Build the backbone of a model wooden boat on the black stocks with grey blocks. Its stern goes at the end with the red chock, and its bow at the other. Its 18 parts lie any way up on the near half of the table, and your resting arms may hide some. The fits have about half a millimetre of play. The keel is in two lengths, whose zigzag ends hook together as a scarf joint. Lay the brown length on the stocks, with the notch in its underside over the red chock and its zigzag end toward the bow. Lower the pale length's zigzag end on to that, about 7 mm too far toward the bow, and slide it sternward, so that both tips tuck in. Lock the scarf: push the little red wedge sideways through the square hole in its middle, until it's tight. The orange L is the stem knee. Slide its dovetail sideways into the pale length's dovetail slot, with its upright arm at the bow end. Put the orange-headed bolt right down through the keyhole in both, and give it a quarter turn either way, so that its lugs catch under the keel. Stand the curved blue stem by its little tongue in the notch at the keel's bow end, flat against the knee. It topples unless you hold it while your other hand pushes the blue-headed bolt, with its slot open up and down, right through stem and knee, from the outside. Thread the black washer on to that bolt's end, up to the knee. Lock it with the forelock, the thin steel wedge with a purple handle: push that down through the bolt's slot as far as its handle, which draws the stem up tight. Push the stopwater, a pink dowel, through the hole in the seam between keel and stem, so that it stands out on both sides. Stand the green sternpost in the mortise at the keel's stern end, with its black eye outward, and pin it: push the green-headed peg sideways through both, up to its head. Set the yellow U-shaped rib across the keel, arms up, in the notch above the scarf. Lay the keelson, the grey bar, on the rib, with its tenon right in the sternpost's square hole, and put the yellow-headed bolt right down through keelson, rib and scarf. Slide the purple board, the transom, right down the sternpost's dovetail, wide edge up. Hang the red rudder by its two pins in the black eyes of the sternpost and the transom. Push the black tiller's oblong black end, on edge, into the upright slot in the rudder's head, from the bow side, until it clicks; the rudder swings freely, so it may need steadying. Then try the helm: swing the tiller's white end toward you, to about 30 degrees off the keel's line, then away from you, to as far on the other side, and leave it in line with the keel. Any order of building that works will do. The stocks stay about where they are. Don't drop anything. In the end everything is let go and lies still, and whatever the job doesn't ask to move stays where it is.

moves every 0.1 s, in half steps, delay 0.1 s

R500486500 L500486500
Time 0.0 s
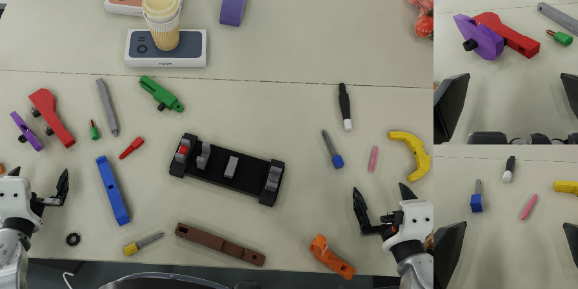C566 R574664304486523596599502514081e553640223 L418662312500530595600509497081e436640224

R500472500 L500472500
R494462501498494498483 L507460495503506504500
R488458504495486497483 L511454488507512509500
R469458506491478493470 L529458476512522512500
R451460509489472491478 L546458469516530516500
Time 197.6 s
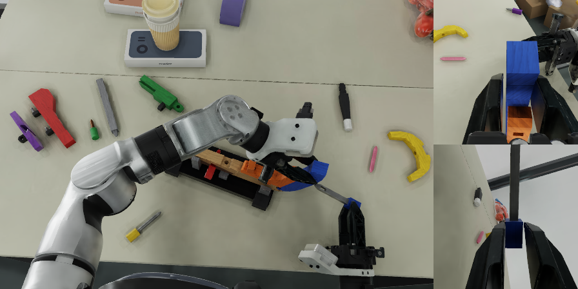C566 R557654294502487599525404487013e572618231 L541638298582548469464501407020e464614288

R496498499
hold
hold
hold
hold
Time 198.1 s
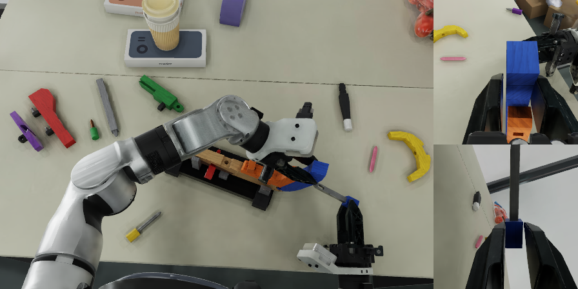C566 R557653294501487599526404487013e572618231 L541638298582548469464501407020e464614288

hold
R498500500
R494500501
R492500501500498502490
R490498501498496502490
R488498504
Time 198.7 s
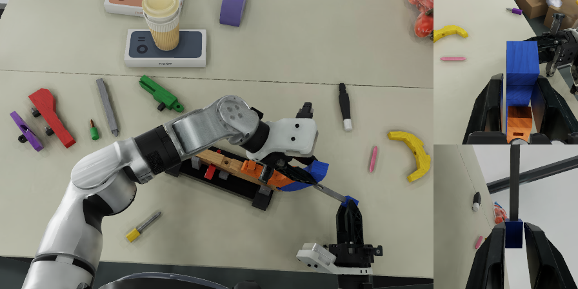C566 R556653294500487599526404487013e572618230 L541638298582548469464501407020e464614288

R488498504e497506490
R489498506e496510488
R489494508
R489490510
R489494506
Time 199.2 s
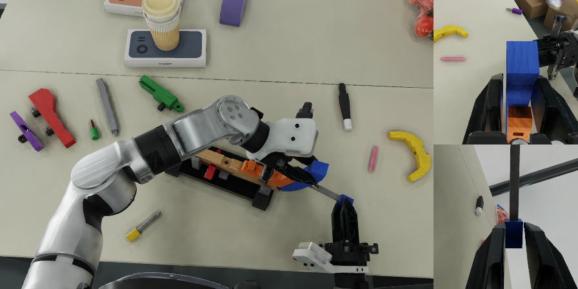C566 R554653295499488599527404489013e572619229 L541638298582548469464501407020e464614288

R487494506
R487494506
R491496505
R492498503
R496500503
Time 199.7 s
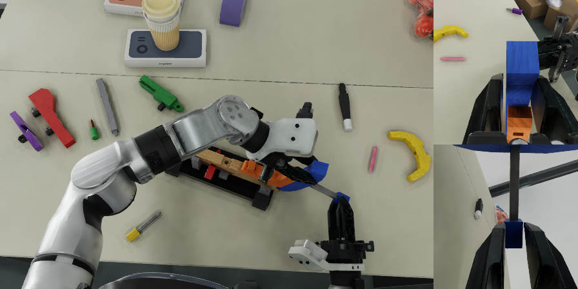C566 R552652296500488599527404488013e572619229 L541638298582548469464500407020e464614288

R496500503
R496500503
R496498503
hold
hold
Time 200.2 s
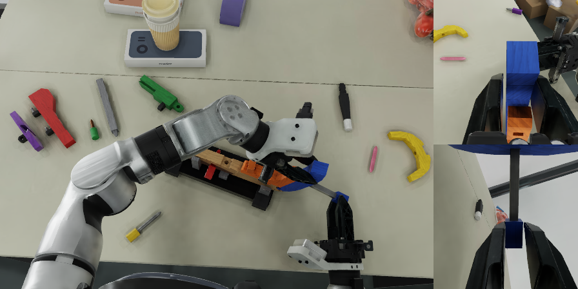C566 R552652296499488599527404488013e571620230 L541638298582548469464500407020e464614288

hold
hold
R496498503
R490498503502500502490
R483494506
R477492509
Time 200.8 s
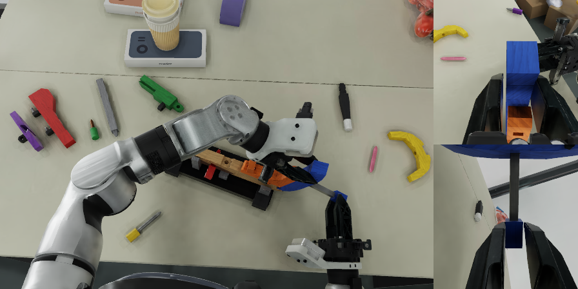C566 R550652297500487599528405487013e571620230 L541638299582548469464501407020e464614288

R475490510
R473490510
R473490510
R471490510
R481494507
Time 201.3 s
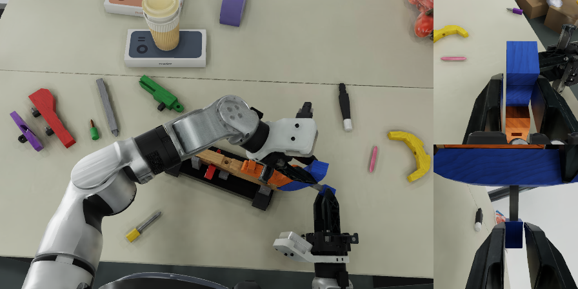C566 R545650299500487599527405487014e570623231 L541638299582548469464501407020e464614288

R482494504
R482494504
R479492507
R484496504
R486496504
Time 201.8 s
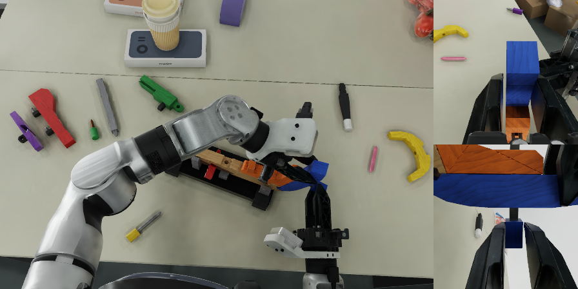C566 R542649300500487599527405487014e569624232 L541638299582548469464501407020e464614288

R484494504
R486496504
R486496504
R488496504
R488496504
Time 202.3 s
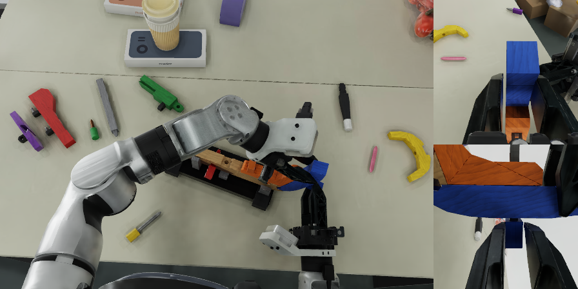C566 R540648301500487599527404487014e568625233 L541638299582548469464501407020e464614288

R492498501e497506494
R494498501e497506492
R494496501
R494498501
R494498501
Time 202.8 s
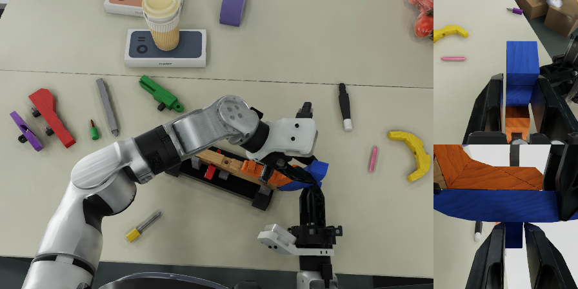C566 R540648301500487599526404487014e568626232 L541638299582548469464501407020e464614288

R494498501
R496498501
R496498501
R496498501
R496498501
R496498501
R496498501
R502500498
R509502495
R515506494
R523508491
R529510490
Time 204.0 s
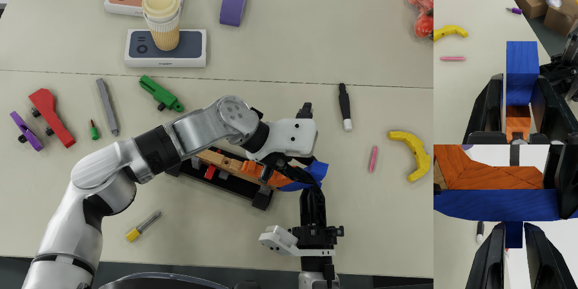C566 R540648300498487599529405488013e569625232 L541638298582549469464500407020e464614288

R533510489499504496490
R539512489499506494490
R542514486499508492490 L498498502
R548514485499510490490
R552516483499512490490 L499500504
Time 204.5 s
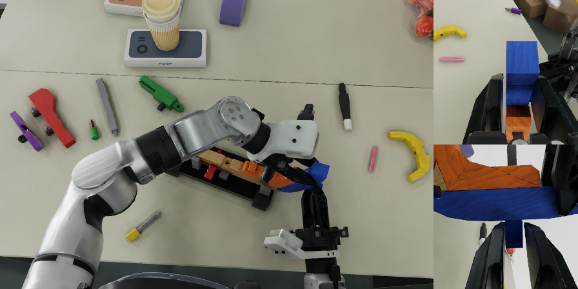C566 R540648300493485599534407488014e570623231 L541638298581549468463501407020e464614288

R558518484498514488490 L497500506
R564520483498516486490 L495500509
R568522482496518484490 L493498509
R574524480496520482490 L493498511
R578526479494520483490 L491500511
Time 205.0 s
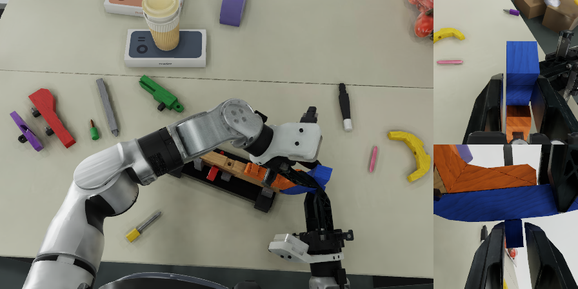C566 R541648299490483598538408487014e570622230 L542638297581548468462501407020e465614288

R580528479493522481490 L490500514
R578528481493522479490 L488500516
R582532481491524477490 L486500516
R586532480491526477490 L486500516
R588534480491526477490e503488477 L486500516
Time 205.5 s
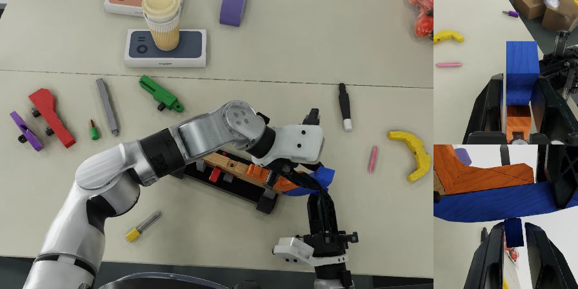C566 R542648298488481597541410487015e570622230 L543638296581548467462502408020e465614288

R590536478490528475490e503490475 L486500518
R592534479490528475490 L484500518
R588536482488528473490 L483500521
R588536482489530475490 L482500519
R586534482486530474490 L483500521
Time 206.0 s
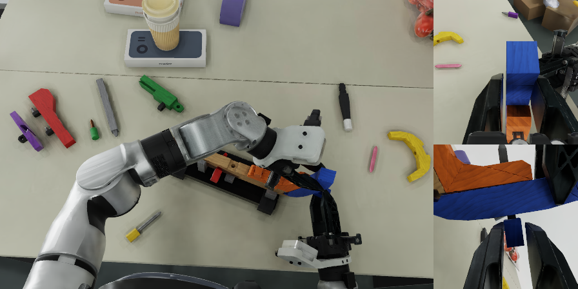C566 R543648297487479597542410486015e570622229 L543638296582548467462502408020e465614288

R586534482486530474490 L483500521
R584534482486530474490 L483500521
R571530484489526479490 L484500518
R565528487489524481490 L486500516
R561526490490522483490 L486500516
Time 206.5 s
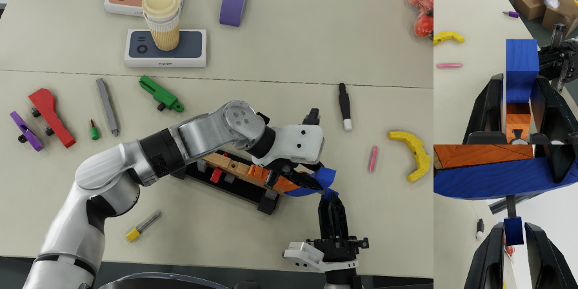C566 R548649296491481598536408485015e571621228 L543638296582548467462502408020e465614288

R557526490490522483490 L486500516
R555526490490522483490 L486500516
R555524490490522483490 L486500516
R555524490490522485490 L486500516
R555524490490520485490 L486500516
R555524490490520485490 L486500516
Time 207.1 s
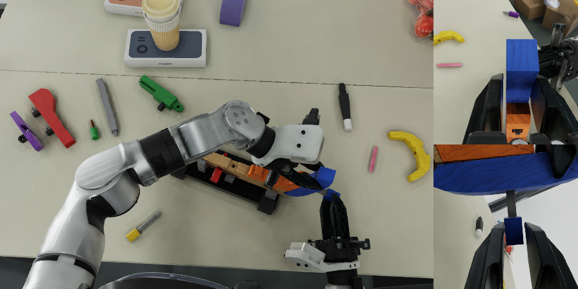C566 R548650296491481598536408485014e571621228 L543638296582548467462502408020e465614288

R555524490490520485490 L486500516
R555524490490520485490 L486500516
R555524490490520485490 L486500516
R553524491490520485490 L486500518
R555524490490522483490 L486500516
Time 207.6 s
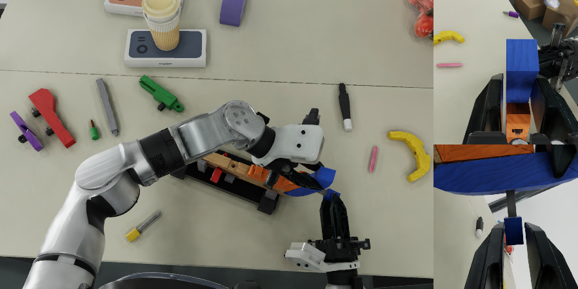C566 R548650296491481598536408485014e571621228 L543638296582548467462502408020e465614288

R500500500500500500490 L486500516
L486500516
R504504497 L486500516
R511506494 L490502514
R514508496497504496490 L490502514
R514508496497506494490 L488502514
R514508496497506492490 L489502512
R512508496495506491490 L490502514
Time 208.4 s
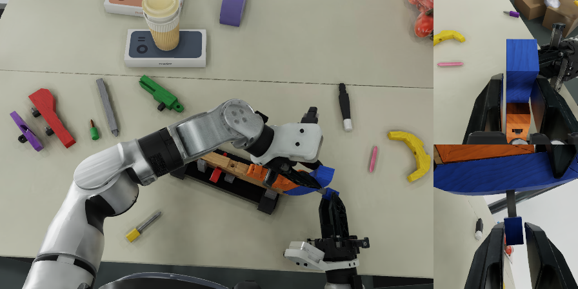C566 R547649297490481598536408485014e571621228 L542637297582548467462502407020e465614288

R510506497494504489490 L490502514
R508506497494504487490 L490502514
R508506497494504485490 L490502514
R504506499496504486490 L490502514
R502506500496502488490 L490502514
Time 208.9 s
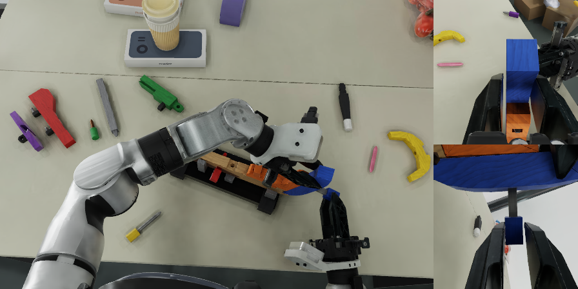C566 R548649296490483598529405487014e571620228 L542637297582547467462502408020e465614288

R496504503497502492490 L490504514
R491504505 L490504514
R487502508 L490504514
R483500508 L489504512
R481500509 L491504511
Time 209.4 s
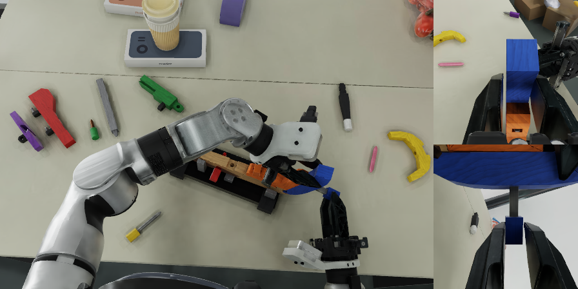C566 R548649297493483598525404486013e571621228 L542637297582547468462502407020e464614288

R479500511 L493504509
R477500511 L495506507
R473500510496496503490 L496504503
R473500510496496503490
R473498508499494504490
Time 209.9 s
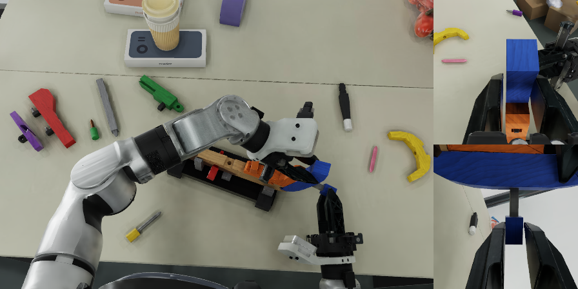C566 R546649298494484599523404486013e570622229 L541637299582548469464501407020e464614288

R477498507499492504490
R478498505499492504490 L501502496
R478498505499492504490 L501500496
R478498505499492504490 L501500496
R478496505499492504490 L501502496
R478496505499492504490 L501500496
R478496505501492504490
R478496505501492506490
